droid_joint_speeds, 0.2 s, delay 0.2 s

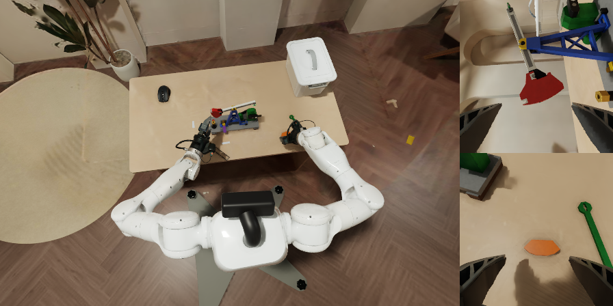R joints -60 -29 42 -94 67 46 -3, 486 -280 58, 48 21 -85, 38 -92 -1, 82. L joints 68 -35 -30 -102 37 19 20, 516 126 184, 91 -42 -2, 0 5 -100, 85. Camera -32 48 1280, 33 -1 -94, -5 -100 0

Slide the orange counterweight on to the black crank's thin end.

[0.14, 0.08, -0.22, 0.03, 0.12, -0.12, -0.01, 0.06, 0.00, 0.00, 0.00, 0.00, 0.00, 0.00, 0.00, 0.00]
